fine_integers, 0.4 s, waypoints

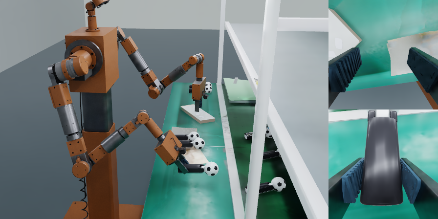R 459 -307 77, 64 -8 -77, -12 -99 0, 41. L 497 320 128, 0 0 -100, -19 -98 0, 62. Camera 522 -1775 875, -10 93 -34, 99 11 0
45875,-30724,7738,29087,-1717,10537,4124,49694,31954,12763,-31253,3033,17,6186

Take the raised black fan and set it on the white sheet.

42857,-16090,9236,29781,1177,10758,0,47353,18397,14825,-31454,-566,-52,6204
